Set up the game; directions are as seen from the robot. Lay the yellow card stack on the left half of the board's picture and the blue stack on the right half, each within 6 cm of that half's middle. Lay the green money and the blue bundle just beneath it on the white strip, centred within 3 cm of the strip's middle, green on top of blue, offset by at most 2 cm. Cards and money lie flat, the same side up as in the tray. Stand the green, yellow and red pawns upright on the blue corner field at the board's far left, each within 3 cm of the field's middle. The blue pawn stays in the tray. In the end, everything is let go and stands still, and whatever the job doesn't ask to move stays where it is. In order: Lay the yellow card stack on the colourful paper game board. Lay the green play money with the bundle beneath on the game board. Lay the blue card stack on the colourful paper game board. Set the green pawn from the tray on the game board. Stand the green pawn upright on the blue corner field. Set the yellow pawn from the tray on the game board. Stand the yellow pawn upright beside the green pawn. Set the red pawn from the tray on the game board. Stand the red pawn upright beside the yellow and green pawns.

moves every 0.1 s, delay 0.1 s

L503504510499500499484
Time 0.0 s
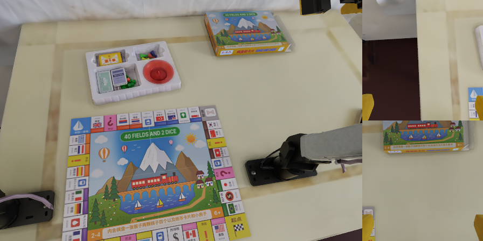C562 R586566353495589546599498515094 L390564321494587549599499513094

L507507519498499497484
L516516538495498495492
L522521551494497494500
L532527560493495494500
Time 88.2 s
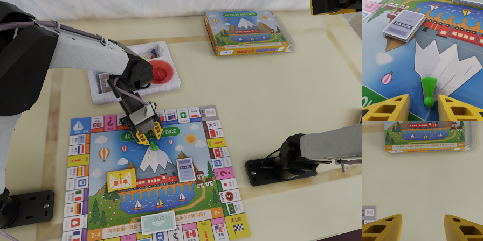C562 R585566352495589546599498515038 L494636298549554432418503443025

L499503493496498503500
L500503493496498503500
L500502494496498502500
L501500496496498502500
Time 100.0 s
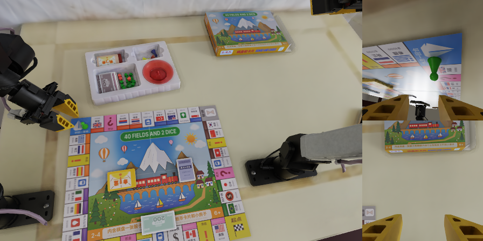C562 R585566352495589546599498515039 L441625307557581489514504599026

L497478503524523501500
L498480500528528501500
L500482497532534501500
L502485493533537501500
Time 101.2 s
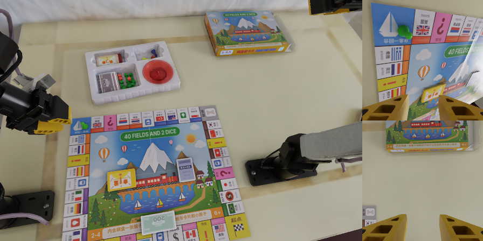C562 R583567355494590544598498517029 L443615298553585502582448524026

R449514549497497504500 L499495490531541505500
R442518549496498505500 L499495490531542505500
R436522546496498505500 L499496490531542505500
R435525542496499504500 L499496491531542506500
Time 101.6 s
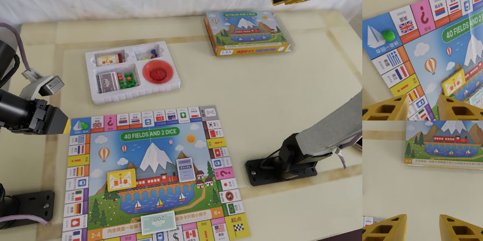C562 R565574371487592538597503526029 L443614295552585506584451476026

R432528535497499504500 L499496491531542506500
R430530530497499503500 L499496491531542506500
R429533522496499503500 L499497492530541506500
R428535519497499503500 L499498492530541507500
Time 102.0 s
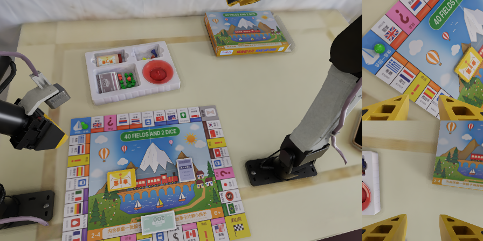C562 R542586382483593531595507532029 L444613291551585510567467434026

R429538512497500502500 L499500493527538507500
R429540507496500502500 L498501494524535507500
R429542501496500502500 L498501496518527505500
R429543497497500502500 L498501498514521504500
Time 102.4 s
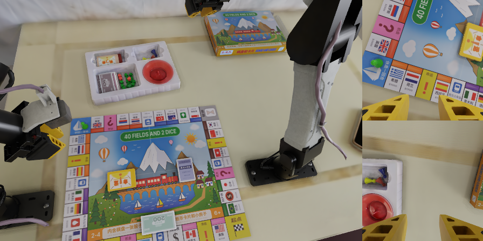C562 R518600385480595525593510536029 L443614288550586511540489409026

R432544492497500501500 L499500499510514503500
R434544490497500501500 L499499500507509502500
R442541488498500501500 L500498501505506501500
R449538487498500500500 L500498501504504500500
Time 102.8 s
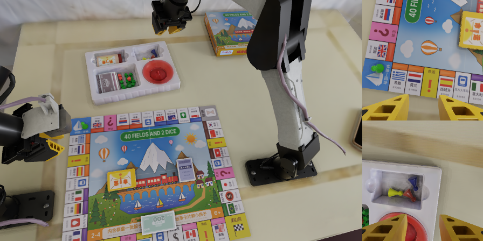C562 R497613382479596520591512540029 L443614287549586511529496404026

R463528489 L500498501503503500500
R473519492 L500498501503502500500
R486510497 L500498501503502500500
R493503502 L500498501
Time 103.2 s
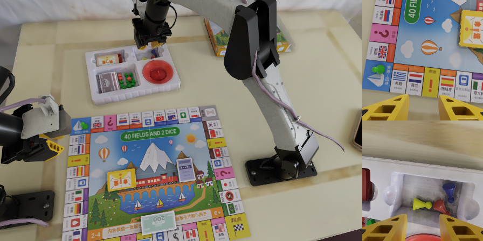C562 R483625376479596517590512541029 L443614288549586512526498404026

R496501504
R496501504
R496502504
R496502503
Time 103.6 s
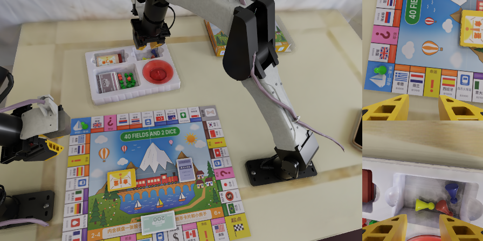C562 R483625376479596517591512540029 L443614288549586512525499403026

R497503502
R498503500
R498501500
hold
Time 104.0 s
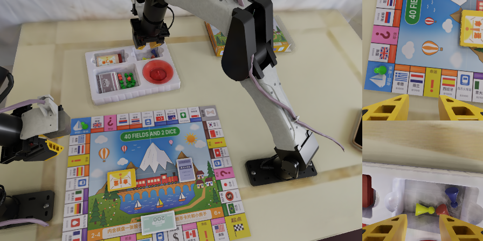C562 R482625377479596519591512539029 L443614288549586512525500403026

hold
hold
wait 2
R500506498498499499500
R499511496498499498500
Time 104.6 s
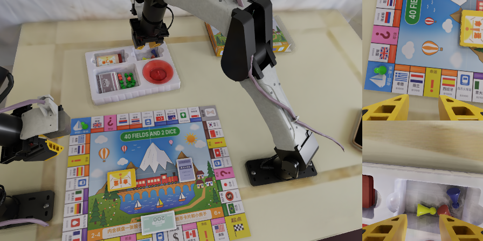C562 R482625377479596519591512539029 L443614288549586512525500403026

R499516494497499497500
R499518493496499496500
R500517495497500497500
R501514497498500498500
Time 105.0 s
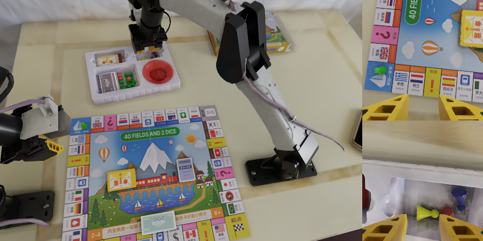C562 R481630376482597516591510540029 L443614288549586512525500403026

R502507499
R504509497498500498500
R504512497498500497500
R504514497497500497500
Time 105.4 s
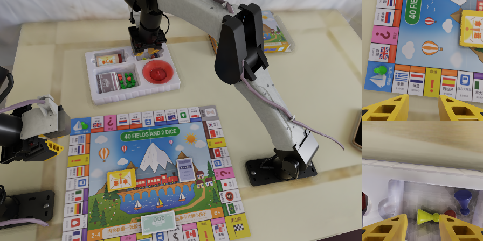C562 R481632376482597515591510540029 L443614288549586512525500403026

R504515497497500497500
R503511497498500498500
R502506498
R503505498499500499500
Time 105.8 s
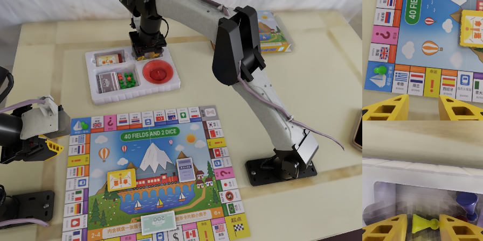C562 R481636375484598514591509540029 L443614288549586512525500403026

R504505497
R504505496498500498500
R504505496
R504505497
R504505497
R504505497
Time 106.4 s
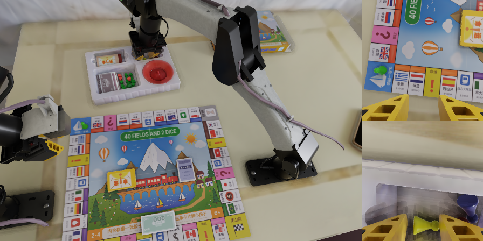C562 R481636376484598514591509540029 L443614288549586512525500403026

R503505498
R503505498
R502503498
R502503498
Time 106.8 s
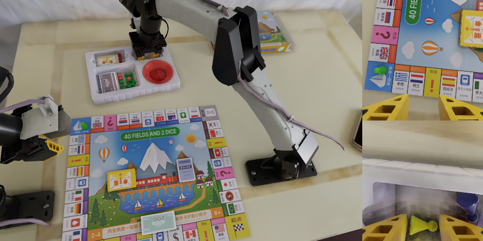C562 R482636375485598513591509540029 L443614288549586512525500403026

R502502499
hold
hold
hold
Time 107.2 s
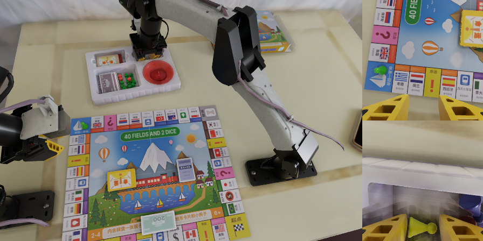C562 R482637375486598512592508539029 L443614288549586512525500403026

R499498501
R499497501
R499497501
R499497501
R499497501
R499497501
R499496501
R499496501
R499496501
R499496501
R499496501
R499496501500500501495
R499496501500500501495
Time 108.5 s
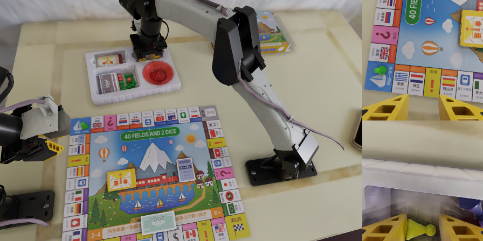C562 R482637374486598512592508539028 L443614288549586512525500403026

R499496501500500501492
R498497501501500501492
R498497501501500501495
R499498501500500500495
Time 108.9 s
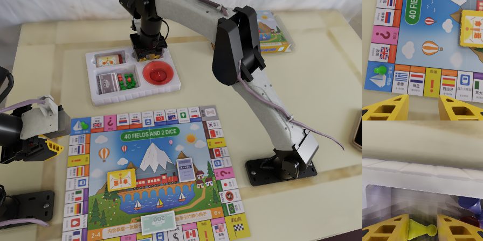C562 R482637374486598512592508539025 L443614288549586512525500403026

R498491502501500502506
R497486503502500503500
R498480502503500503500
R497469503505500505500
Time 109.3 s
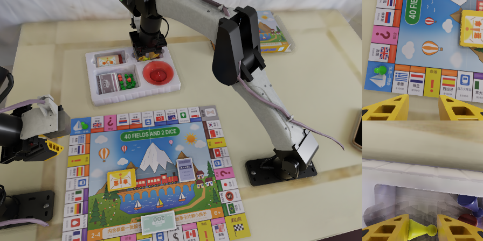C562 R482635375485598513591509539025 L443614288549586512525500403026

R496464504506500506500
R496462503506500506500
R499472501503500504500
R501484500
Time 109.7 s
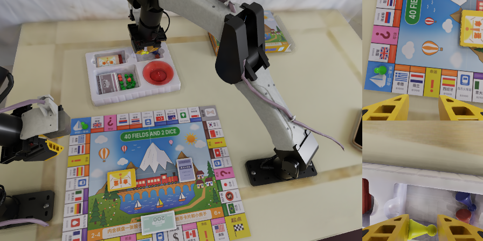C562 R480628376481597517591511540025 L443614288549586512525500403026

R501490499
R500490499
R500490499
R501490499
R501490500
R501490499
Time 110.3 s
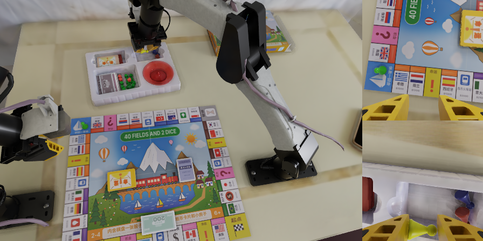C562 R481627376481597517591511540025 L443614288549586512525500403026

R500493499
R500497499
R501501499
R501503499
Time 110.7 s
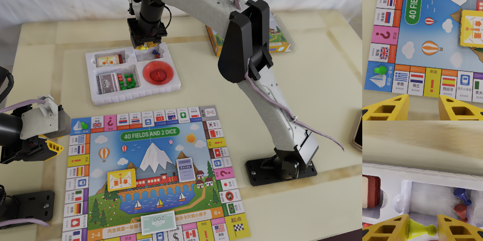C562 R480624376479596518591512540025 L443614288549586512525500403026

R501503499
R501503499
R501502499
R500501500
hold
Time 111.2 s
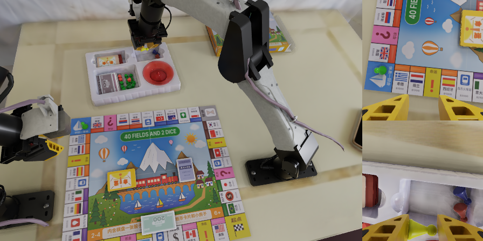C562 R481625376480596518591512540025 L443614288549586512525500403026

hold
R498494495501495499500
R496489489502491499500
R493482477502481498500
R488477465503472497500
R486481453502463496500
R487488448502458495500
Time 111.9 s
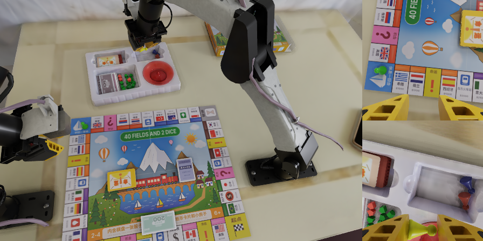C562 R480620369479597516583509555025 L443614288549586513525500403026

R492498445501455493500
R494503446500454492500
R496505446500454493500
R497504446500453494500
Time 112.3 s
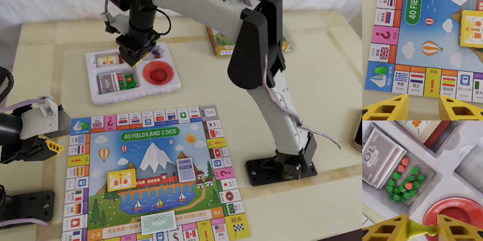C562 R477618352481598507553505585025 L443614288549586513525500403026

R500502446500453496500
R501500446500452497500
R504500447499452497500
R506501447499452498500
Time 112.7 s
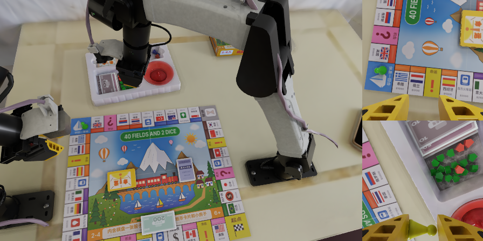C562 R478618335485599498509504599025 L443614288549586513525500403026

R510502447498452498500
R511502448497452498500
R513502449496452499500
R515503449496453499500
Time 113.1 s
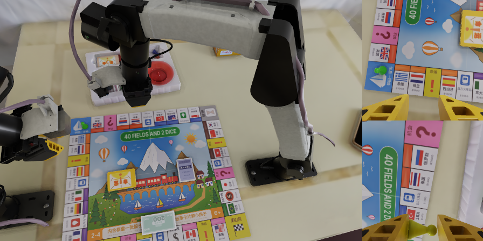C562 R481618318491599490463506593025 L443614288549586513525500403026

R518506449495453499500
R519508450494453499500
R521517453493454499500
R522525456492456498500
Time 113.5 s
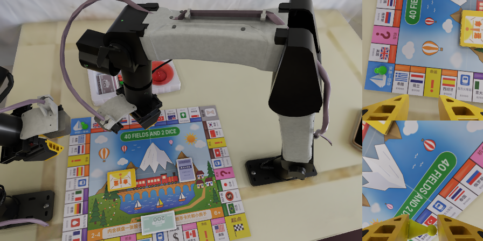C562 R486618305497599485430509571025 L443614288549586513525500403026

R519531465493464498500
R514532472494471500500
R508530483495481500500
R505528490497489500500
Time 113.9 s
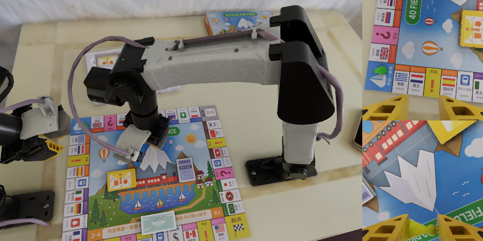C562 R493628293507598479408515537025 L443614288549586513525500403026

R501523494497494500500
R504520494497496498500
R503518494498497497500
R503519494498498497500
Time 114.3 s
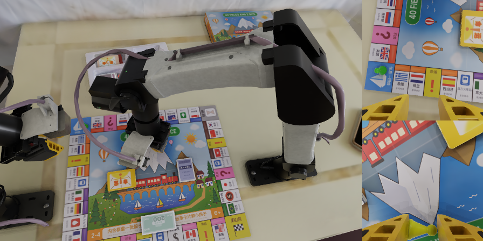C562 R493632292506598479406512531025 L443614288549586513525500403026

R503517495498498497500
R504516494498498496500
R503514495498498496500
R503514495498498496500
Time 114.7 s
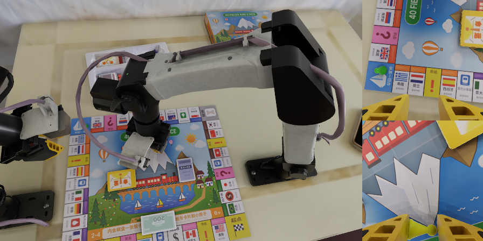C562 R493634292505598479406511531025 L443614288549586513525500403026

R503514495498498496514
R503514495498498496513
R503513495498498496507
R502510496498499497500
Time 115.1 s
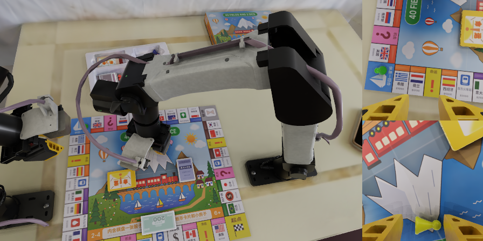C562 R493635292507597478406513530037 L443614288549586513525500403026

R501504498
hold
hold
hold
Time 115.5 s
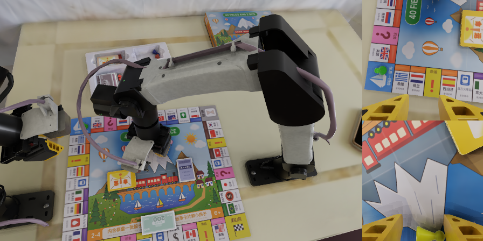C562 R494637291509597477406515529037 L443614288549586513525500403026

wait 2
R496482501501500506500
R492463502502500512500
R491450508503503515500
R491442513504506517500
R498448529504515513500
